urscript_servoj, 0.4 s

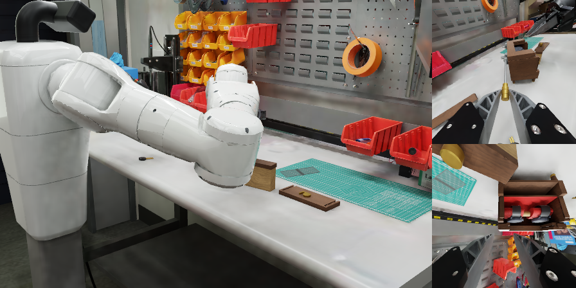R joints 140 21 -139 -122 -96 -38 11, 521 -95 163, 69 53 -49, -61 79 0, 36. L joints 121 -8 -116 -123 -58 22 -24, 453 169 126, 60 -63 -50, -78 -60 -17, 14. Camera -434 -978 471, 67 69 -28, 72 -70 0
servoj([2.4488, 0.3592, -2.4303, -2.1226, -1.6732, -0.6573, 0.1898]) # right
rq_move(144) # right
servoj([2.1147, -0.1454, -2.0197, -2.1501, -1.0205, 0.3839, -0.4218]) # left
rq_move(213) # left

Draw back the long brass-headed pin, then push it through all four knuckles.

rq_move(143) # right
servoj([2.1048, -0.0544, -1.9725, -2.1422, -1.0908, 0.3316, -0.3556]) # left
rq_move(255) # left
